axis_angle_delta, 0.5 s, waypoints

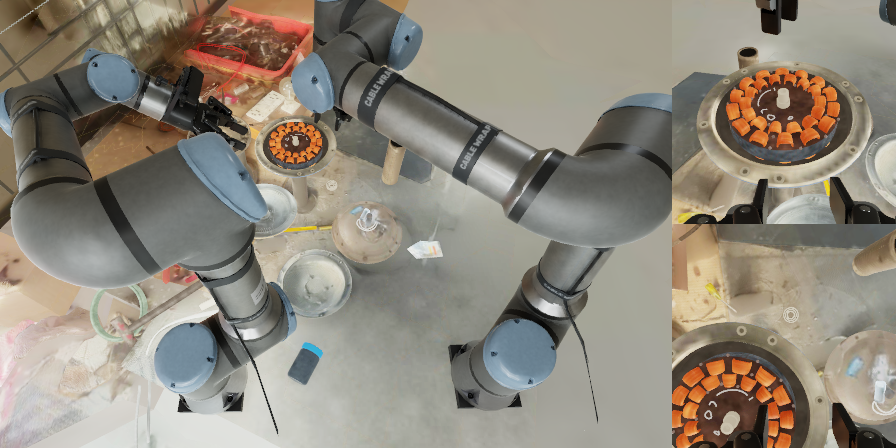R 485 46 318, 3 6 -100, -42 -90 -7, 47. L 471 243 281, 0 -79 -61, -100 -1 0, 45. Camera -181 44 973, 52 -2 -85, -1 -100 1

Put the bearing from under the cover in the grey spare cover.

right position: 0.1 -7.6 -6.3; rotation: 0.21 0.06 -0.98 54.1; gripper: 4.7
left position: 0.0 0.0 0.0; gripper: 4.5
